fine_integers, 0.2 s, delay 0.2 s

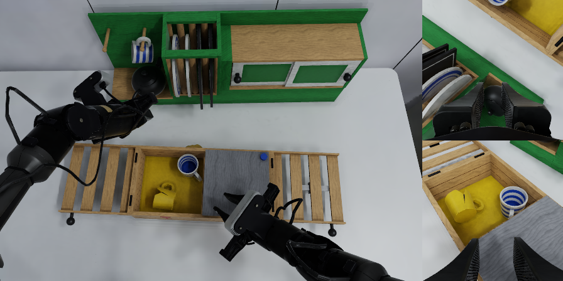R 243 -32 131, 54 64 -55, 76 -65 0, 28. L 432 131 161, 41 -38 -83, -28 81 -51, 21. Camera 137 -3 799, 35 -1 -94, -5 -100 0
24317,-3224,13119,-22346,-10341,-12004,2804,43204,13088,16051,-5506,26567,-6784,2134

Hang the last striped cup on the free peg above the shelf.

24314,-3223,13110,-22349,-10337,-11998,2804,36861,7480,12794,3089,27309,-2133,2154
